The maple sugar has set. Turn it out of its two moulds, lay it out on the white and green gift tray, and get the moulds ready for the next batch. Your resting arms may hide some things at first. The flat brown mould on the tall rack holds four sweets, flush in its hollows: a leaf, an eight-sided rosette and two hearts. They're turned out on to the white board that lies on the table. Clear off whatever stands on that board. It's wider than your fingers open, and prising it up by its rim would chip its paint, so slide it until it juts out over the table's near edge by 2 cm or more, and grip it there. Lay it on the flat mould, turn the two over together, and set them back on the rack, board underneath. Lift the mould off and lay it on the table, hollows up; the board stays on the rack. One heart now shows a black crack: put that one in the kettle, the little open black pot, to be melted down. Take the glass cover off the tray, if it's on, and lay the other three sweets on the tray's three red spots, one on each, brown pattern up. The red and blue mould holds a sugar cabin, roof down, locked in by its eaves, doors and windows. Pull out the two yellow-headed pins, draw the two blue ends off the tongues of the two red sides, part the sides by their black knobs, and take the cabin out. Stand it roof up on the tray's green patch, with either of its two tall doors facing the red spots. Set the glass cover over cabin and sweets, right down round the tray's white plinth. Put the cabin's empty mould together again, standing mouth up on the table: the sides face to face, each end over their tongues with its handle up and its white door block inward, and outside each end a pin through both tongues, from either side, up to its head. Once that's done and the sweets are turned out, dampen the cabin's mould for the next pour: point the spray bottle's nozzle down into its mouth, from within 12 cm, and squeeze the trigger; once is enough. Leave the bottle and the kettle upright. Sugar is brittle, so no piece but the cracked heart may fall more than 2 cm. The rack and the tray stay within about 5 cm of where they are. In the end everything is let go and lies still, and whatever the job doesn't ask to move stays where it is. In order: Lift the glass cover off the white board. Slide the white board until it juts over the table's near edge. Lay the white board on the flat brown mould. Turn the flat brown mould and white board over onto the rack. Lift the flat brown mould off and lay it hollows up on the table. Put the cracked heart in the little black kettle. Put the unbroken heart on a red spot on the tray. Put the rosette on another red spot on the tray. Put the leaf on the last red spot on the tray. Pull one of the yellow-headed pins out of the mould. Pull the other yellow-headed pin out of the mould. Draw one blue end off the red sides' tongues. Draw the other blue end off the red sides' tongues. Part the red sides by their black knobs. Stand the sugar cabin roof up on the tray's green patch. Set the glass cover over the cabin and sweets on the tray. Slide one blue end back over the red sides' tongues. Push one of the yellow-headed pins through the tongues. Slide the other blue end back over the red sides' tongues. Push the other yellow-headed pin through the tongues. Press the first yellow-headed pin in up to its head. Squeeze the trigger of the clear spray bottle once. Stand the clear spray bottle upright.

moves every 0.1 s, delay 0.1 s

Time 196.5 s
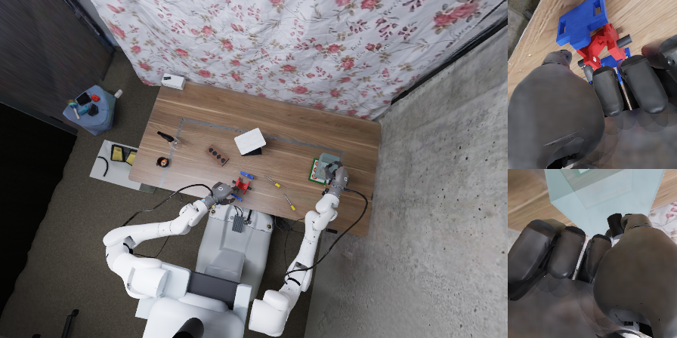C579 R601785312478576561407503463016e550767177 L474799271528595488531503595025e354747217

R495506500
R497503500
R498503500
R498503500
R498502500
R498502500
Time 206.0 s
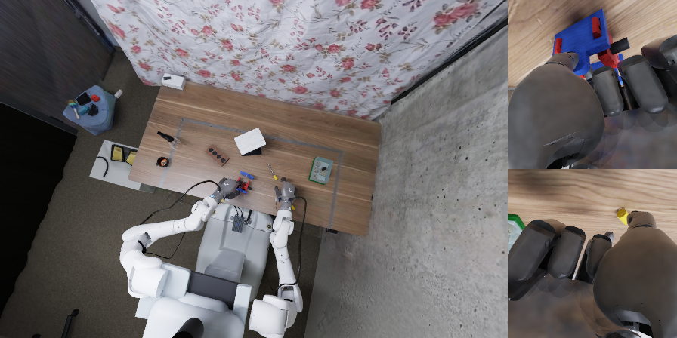C579 R535813290476592531435508425029e540771152 L480811281528596492518503598009e366759219

L502500507
L502500507
L501500505
L500500502
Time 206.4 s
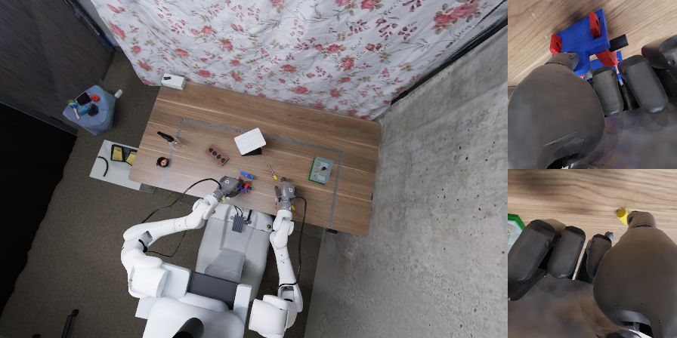C579 R535813290476592531435508425029e540771152 L481811284528596492518503598009e368759220

hold
hold
L500500501500500500520
L500500501500500500520
L500500500500500500512
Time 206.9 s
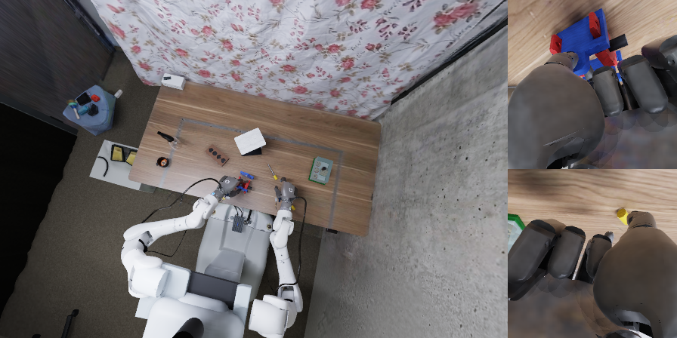C579 R535813290476592531435508425029e540771152 L481811284528596492518503598016e368759220

hold
hold
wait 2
R499500504502505502500 L500485500
R498500509504510503500 L500471501
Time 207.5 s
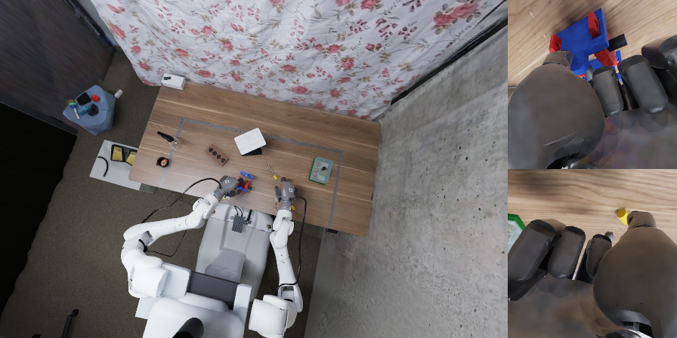C579 R536813290476592531434508426029e539771152 L481810283528596491518504598022e368759221

R495501511505512505500 L504465512
R494500512505513505500 L507468519502501499500
R495500511505512505500 L512474527
R494499510504509504500 L514479532502502499500
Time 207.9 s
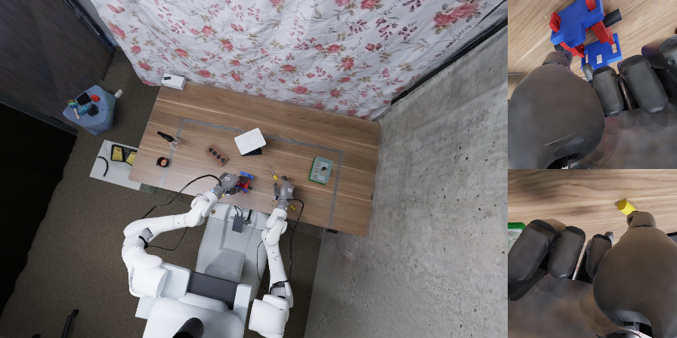C579 R535813294477588542422509438029e530774154 L483799287528596491519504598022e369757226

R497500508503508503500 L514483531501502500500
R499499505502505502500 L508489521
R498499505502505503500 L508493518501501499500
R499499507503507503500 L508497516
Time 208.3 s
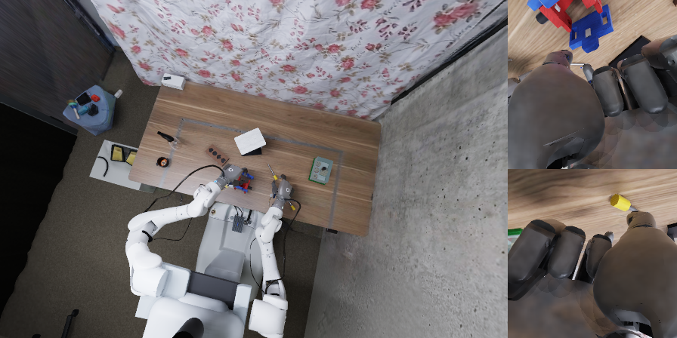C579 R533813296478585547416508446029e522776157 L487794296528596491522503598022e374756233

R498500507503508503500 L507497519501501500500
R497500505502505502500 L506497514
R498499505502504502500 L503502509
R500499505502505502500 L502506504
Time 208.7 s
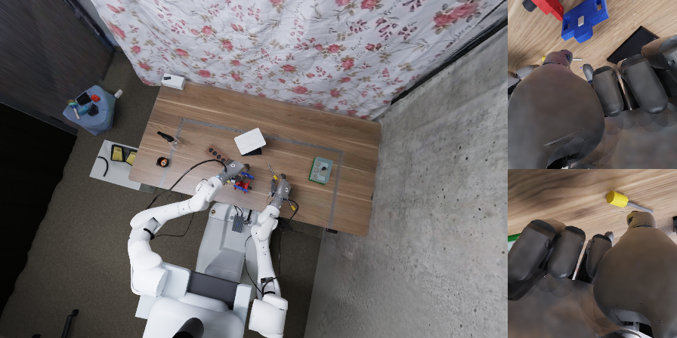C579 R533813298479583552412507454029e516776159 L489794301528596491523503597022e377756236

R500500504502505502500 L501508502
R499499504502504501500 L501509501
R499499504501504501500 L501510501
R499499504501504502500 L501510500
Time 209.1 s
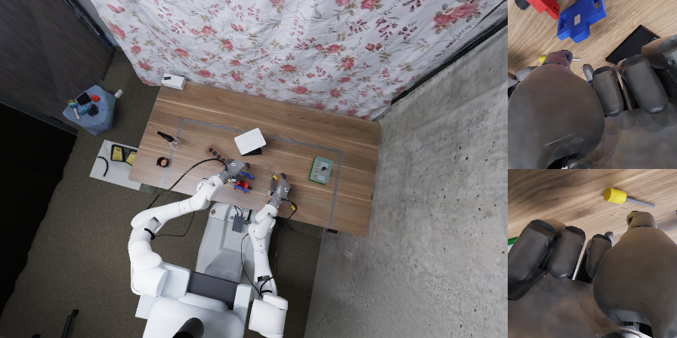C579 R533813300481581555409506459029e512776161 L490796303528596491523502597022e377756236

R499499504502503501500 L501508500
R500500502 L501506499
L500503499
L500502499
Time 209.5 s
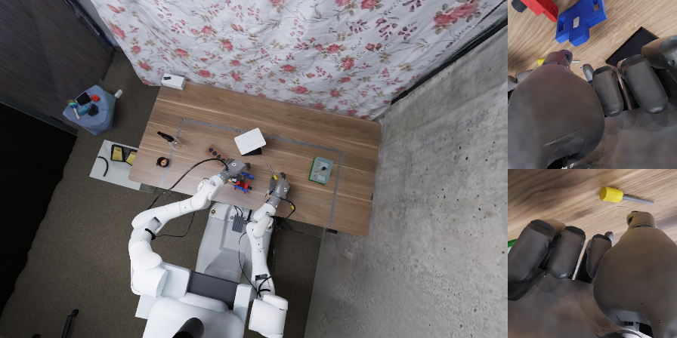C579 R532813301482580557408506462029e510776162 L490798303528596491523502597022e378757235

L500502499
L500502499
L500502499
hold
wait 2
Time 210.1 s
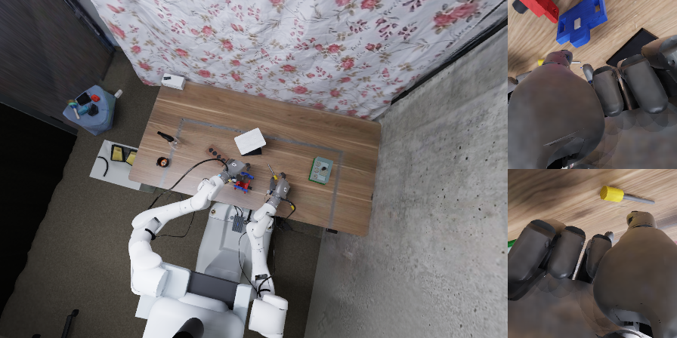C579 R532813301482580557407506463029e510776162 L490798303528596491523503597022e378757235

hold
R500509499 L500510500
R501519499 L500519500
R501524498 L499524498
R501521497 L499520498
R501517498 L499516499499499500500
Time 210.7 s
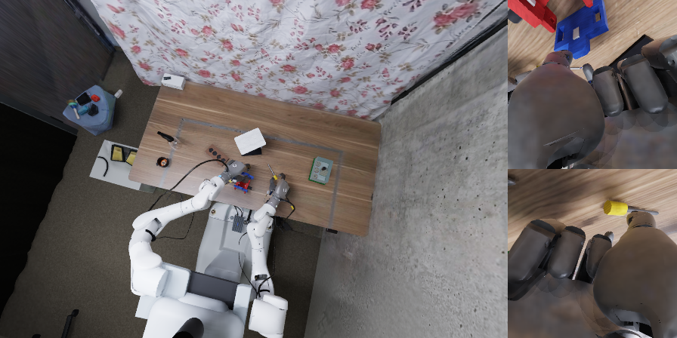C579 R532819301482580558407506463029e509776162 L490805303528596491523502597023e378758233

R501511499 L499510499
R501509499499500500492 L500507499500499500492
R500508500500500500492 L500506500500500500492
R500508500 L500506500
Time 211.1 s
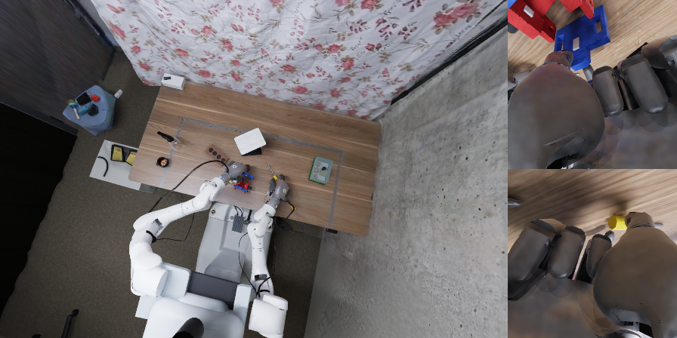C579 R532824300482580557407506463023e509776162 L490809303528595491522503598019e378759232

R501505500 L500503500
R501502499
R500500500500500500480 L500500500500499500484
R500500500500500500480 L500500500500499500484
